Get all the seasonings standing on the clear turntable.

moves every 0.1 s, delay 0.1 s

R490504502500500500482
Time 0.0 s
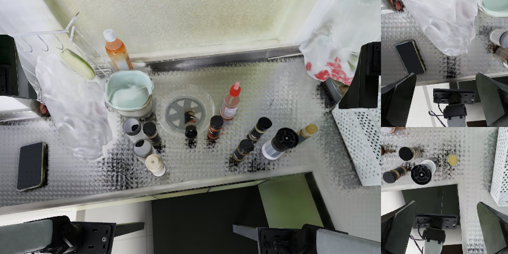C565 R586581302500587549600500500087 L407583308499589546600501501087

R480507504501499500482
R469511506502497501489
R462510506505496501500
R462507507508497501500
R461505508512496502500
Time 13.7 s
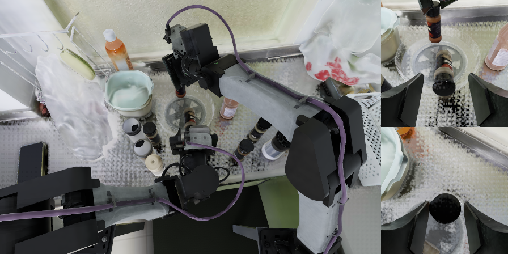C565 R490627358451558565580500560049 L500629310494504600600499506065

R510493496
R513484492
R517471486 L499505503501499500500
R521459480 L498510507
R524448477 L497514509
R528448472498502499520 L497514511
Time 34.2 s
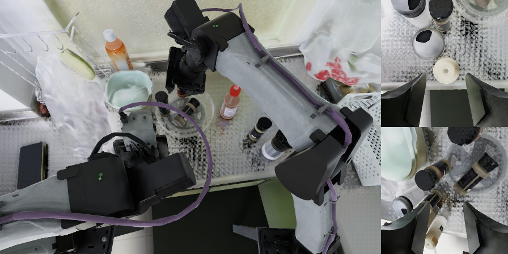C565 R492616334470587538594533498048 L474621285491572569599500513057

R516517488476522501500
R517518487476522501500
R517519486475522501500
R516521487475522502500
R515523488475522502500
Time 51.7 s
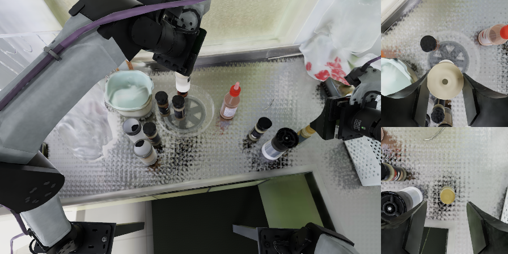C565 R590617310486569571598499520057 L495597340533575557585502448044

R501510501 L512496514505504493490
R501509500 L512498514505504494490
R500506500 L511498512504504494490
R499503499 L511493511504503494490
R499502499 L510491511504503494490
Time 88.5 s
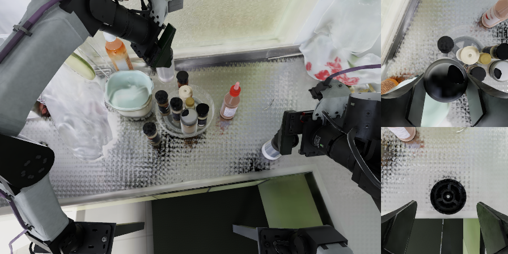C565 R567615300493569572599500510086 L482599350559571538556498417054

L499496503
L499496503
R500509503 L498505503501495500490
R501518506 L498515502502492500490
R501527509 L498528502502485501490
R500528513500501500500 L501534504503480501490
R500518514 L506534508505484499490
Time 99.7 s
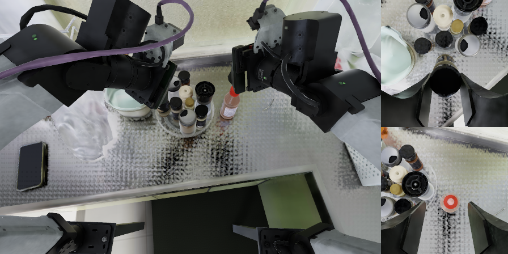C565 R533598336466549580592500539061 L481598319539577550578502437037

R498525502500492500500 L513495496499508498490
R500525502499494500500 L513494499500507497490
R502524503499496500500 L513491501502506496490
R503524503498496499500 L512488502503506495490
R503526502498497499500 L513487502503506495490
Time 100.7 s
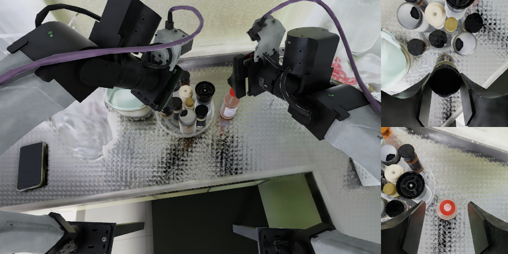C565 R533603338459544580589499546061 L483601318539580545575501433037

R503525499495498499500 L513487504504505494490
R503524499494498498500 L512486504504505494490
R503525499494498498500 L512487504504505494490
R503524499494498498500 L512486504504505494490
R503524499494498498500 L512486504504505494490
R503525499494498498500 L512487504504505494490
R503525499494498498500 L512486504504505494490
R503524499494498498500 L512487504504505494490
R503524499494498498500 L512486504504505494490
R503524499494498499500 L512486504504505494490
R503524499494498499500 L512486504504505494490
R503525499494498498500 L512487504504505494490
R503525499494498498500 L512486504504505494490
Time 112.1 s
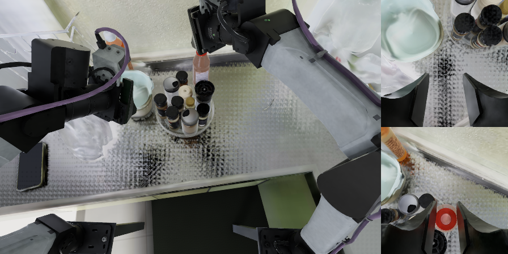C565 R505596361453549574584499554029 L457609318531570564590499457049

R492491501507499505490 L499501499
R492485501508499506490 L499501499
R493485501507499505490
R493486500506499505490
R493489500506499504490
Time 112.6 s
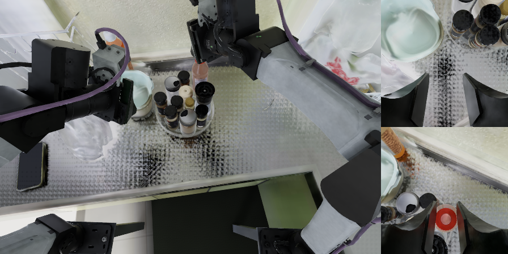C565 R504602361453548574584499554029 L457609318531570564590499457049

R493491499505500504490
R494490499505500504490
R494486500505500504490
R496483501505500504490
R496481501505500504490
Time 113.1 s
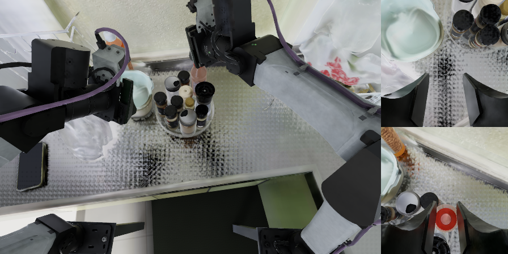C565 R503605360453547574584499554029 L457609318531570564590499457049

R496481501505499504490
R496483501504499504490
R496483500504499503490
R496484500504499503490
R496484500504499503490
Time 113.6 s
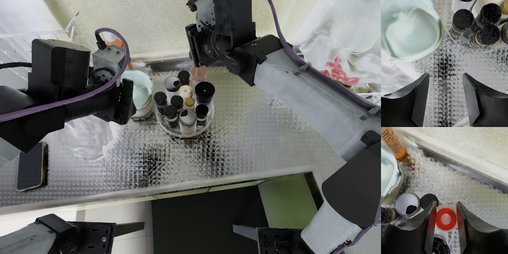C565 R503604360452546575584499554029 L457609317531571564590499457049

R497484500504499503490
R496484500504499503490
R496484500504499503490
R496484500504499503490
R496484500504499503490
R496484500504499503490
R496485500504499503490
R497488500503499503490
R498493500
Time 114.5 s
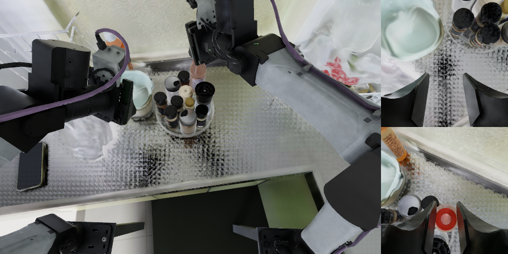C565 R503601360452544576584499554029 L457609317531571564590499457049

R498498500
hold
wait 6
R499503494
R498504488
R497506484
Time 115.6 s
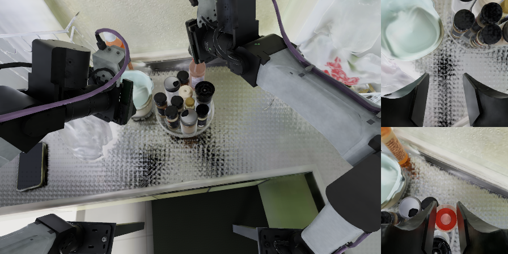C565 R503601360451542576584499554029 L457609317531571564590499457049

R495503484
R496505491
R499510497
R501517501
R501520503
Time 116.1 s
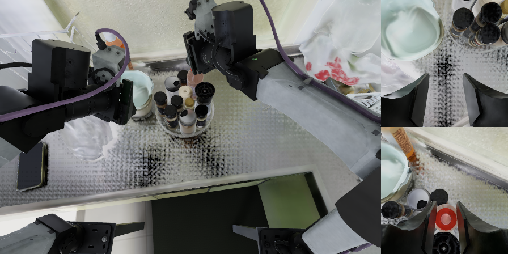C565 R501604354449542575583500556029 L457609317531571564590499457049

R501514503
R501512505
R501513505
R501515506
R502515506
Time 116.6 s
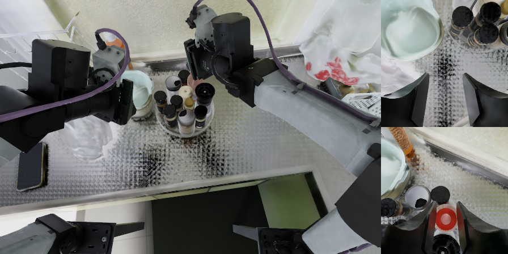C565 R501609354449542575583500556029 L457609317531571564590499457049

R502515506
R502517506
R503520506
R503521506498502498490
R503520505498502498490
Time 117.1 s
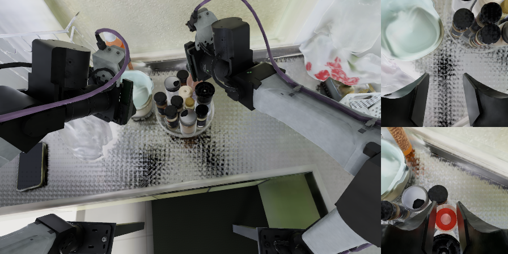C565 R501610354449540576583500556029 L457609317531571564590499457049

R503518506498502498490
R503518505498502498490
R503517505497502498490
R503518505497502498490
R503517505497502498490
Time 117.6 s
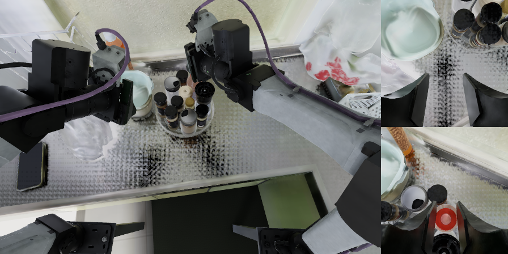C565 R501611354449539576583500556029 L457609317531571564590499457049

R503517505497502497490
R503517505497502497490
R503517505497502497490
R503517505498502497490
R503517505497502497490
R503517505497501497490
R503517505497501497490
R503517505498501497490
R503517505497501497490
R503517505497501498490
R503517505498501497490
R503517505497501497490
R503517505497501497490
R503517505497501497490
R503517505498501497490
R503517505497501497490
R502514504498501498490
R502510504
R502508503
R503508504
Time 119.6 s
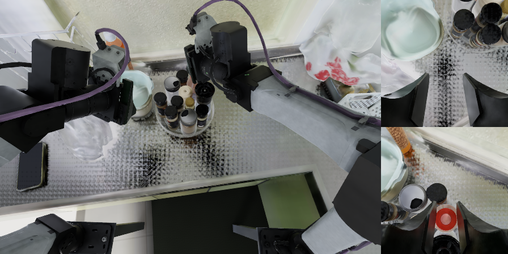C565 R501613355449541576583500555029 L457609317531571564590499457049

R503509504499501498518
R503510503499501498518
R502510503499501498514
R503511503498501498500
R505502499498501498500
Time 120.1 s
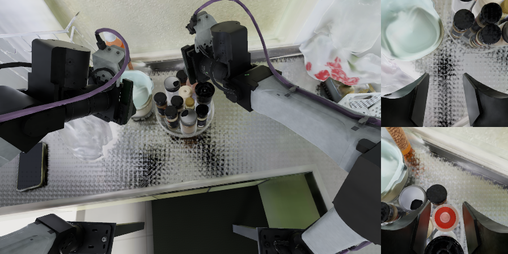C565 R501612355449540576583500555045 L457609317531571564590499457049

R507493495498501498500
R513475486497501497500
R519457478497502497500
R528452472496504497500
R535455469496506497500
R539473468493507495500
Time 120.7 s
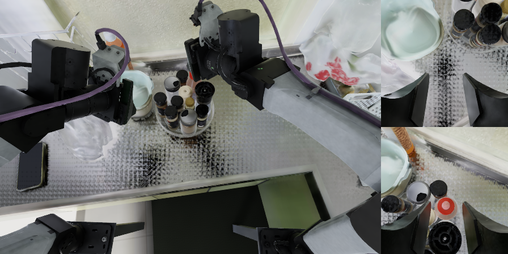C565 R504602350450540576584500555045 L457609317531571564590499457049

R543491468489508493500
R546503470486510492500
R545508471486510492500
R539509474487509493500
R534509476489507494500
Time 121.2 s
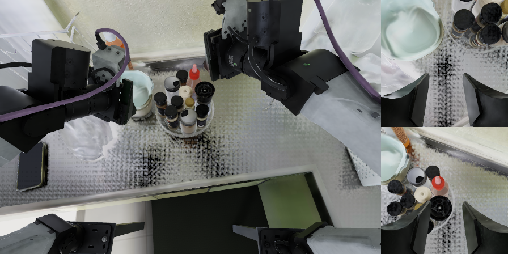C565 R515592340457546578587500549045 L457609317531571564590499457049

R530511478490505495500
R528511480492504495500
R525511482492504495500
R522510484493503496500
R520509485493503496500
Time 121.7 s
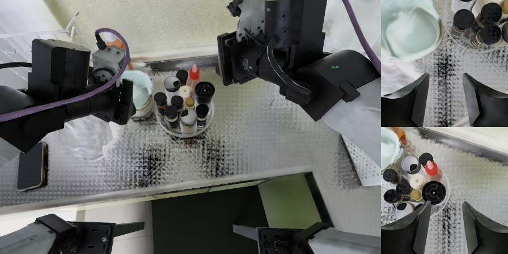C565 R522591336461550577589501545045 L457609317531571564590499457049

R520509485493503496500
R519509485494503496500
R518509485494503496500
R516510487494502496500
R515510490494502496500
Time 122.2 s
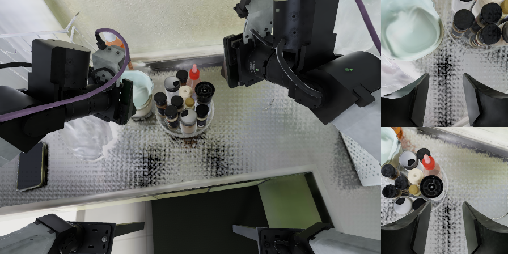C565 R525590333462551577590501544045 L457609317531571564590499457049

R514511491494502496500
R512510491495502497500
R511509491495502497500
R511509492495502497500
R511509492495502497500
R511509492495502497500
R511509492495502497500
R511509492495502497500
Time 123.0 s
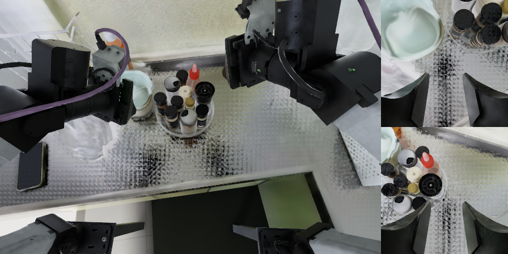C565 R526591333463552577590501544045 L457609317531571564590499457049

R510508492496501497500
R508505494497501498500
R505503496
R502502498
R502502499
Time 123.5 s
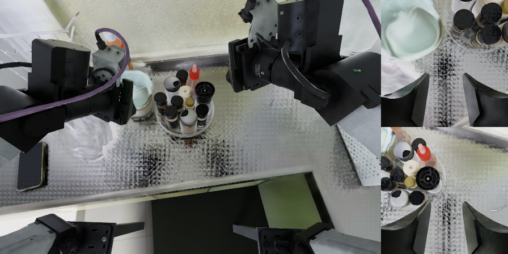C565 R528592331464556575591501542045 L457609317531571564590499457049

R501501499
hold
hold
hold
hold
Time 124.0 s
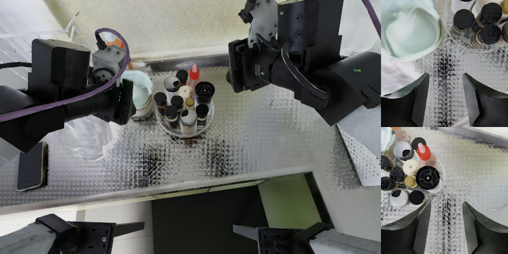C565 R528593331464556575591501542045 L457609317531571564590499457049

hold
hold
hold
hold
hold
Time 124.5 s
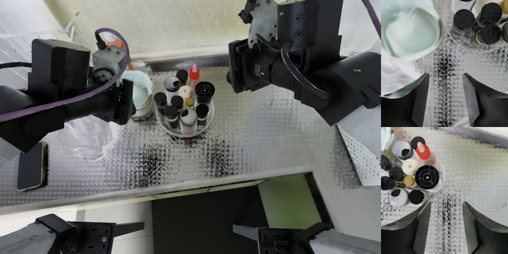C565 R528593331465556575591500542045 L457609317531571564590499457049

hold
hold
hold
hold
hold
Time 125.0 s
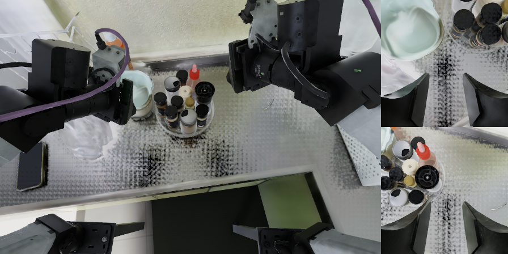C565 R528593331465556575591500542045 L457609317531571564590499457049

done
